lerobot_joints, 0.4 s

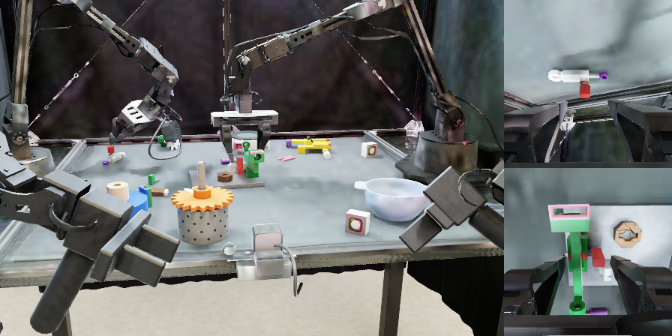R joints -9 27 -3 1 66 76, 59 -9 60, -1 1 -100, -10 100 1, 53. L joints 27 13 28 30 82 37, 218 297 70, 24 62 -75, -93 37 1, 46. Camera -1022 106 369, 95 -11 -30, -12 -99 0
{"right_j1.pos": -8.5, "right_j2.pos": 26.7, "right_j3.pos": -3.3, "right_j4.pos": 0.9, "right_j5.pos": 65.8, "right_j6.pos": 76.0, "right_grip.pos": 88, "left_j1.pos": 27.3, "left_j2.pos": 12.6, "left_j3.pos": 27.6, "left_j4.pos": 29.9, "left_j5.pos": 82.0, "left_j6.pos": 36.5, "left_grip.pos": 76}

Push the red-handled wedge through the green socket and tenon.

{"right_j1.pos": -8.4, "right_j2.pos": 27.6, "right_j3.pos": -3.4, "right_j4.pos": 1.0, "right_j5.pos": 65.8, "right_j6.pos": 75.7, "right_grip.pos": 89, "left_j1.pos": 27.3, "left_j2.pos": 12.6, "left_j3.pos": 27.6, "left_j4.pos": 29.9, "left_j5.pos": 82.0, "left_j6.pos": 36.5, "left_grip.pos": 76}
